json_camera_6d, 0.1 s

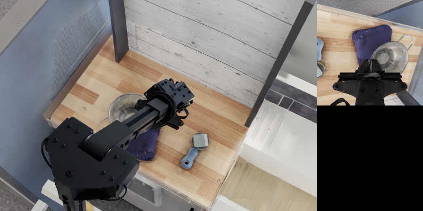R -14 33 834, -33 33 88, -88 -45 -16, 5. Camera 819, 0 -43 -90
{"arm": {"position": [-0.014, 0.033, 0.834], "rotation": [-0.344, 0.829, -0.442, -0.877, -0.451, -0.164], "gripper": 0.005}}

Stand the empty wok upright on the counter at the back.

{"arm": {"position": [-0.011, 0.020, 0.834], "rotation": [-0.494, 0.775, -0.394, -0.814, -0.571, -0.105], "gripper": 0.000}}
